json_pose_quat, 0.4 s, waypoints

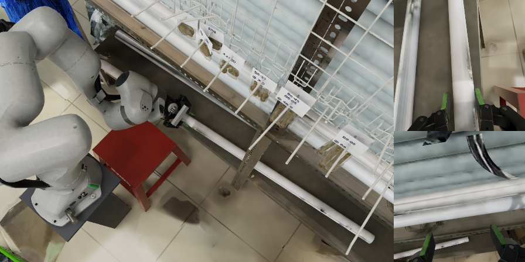R 348 -547 682, 83 0 -55, -1 -100 -2, 88. L 430 257 58, 28 -59 -76, -96 -11 -27, 44. Camera 58 -85 1443, 24 20 -95, 63 -78 0
{"right": {"position": [0.348, -0.547, 0.682], "rotation": [0.008, -0.881, 0.010, -0.472], "gripper": 0.088}, "left": {"position": [0.430, 0.257, 0.058], "rotation": [0.118, 0.670, -0.656, 0.328], "gripper": 0.044}}

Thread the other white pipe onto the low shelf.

{"left": {"position": [0.434, 0.248, 0.036], "rotation": [0.135, 0.678, -0.652, 0.312], "gripper": 0.007}}
